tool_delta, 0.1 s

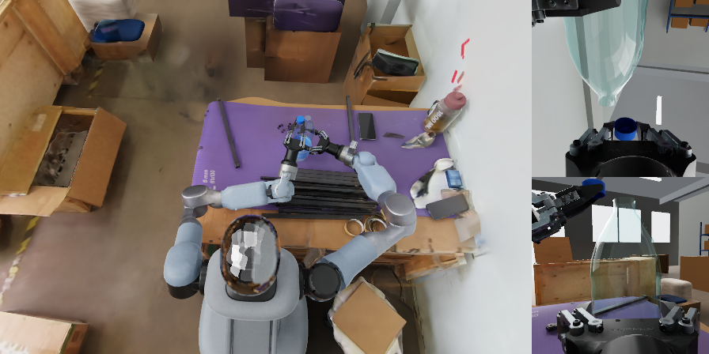R 191 1062 754, -89 0 46, 46 0 89, 88. L 159 913 725, 23 -45 86, -97 0 26, 30. Camera 1234, 2 89 45, 100 -2 0

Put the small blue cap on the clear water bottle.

R500500500500500500459 L509484513499502499470
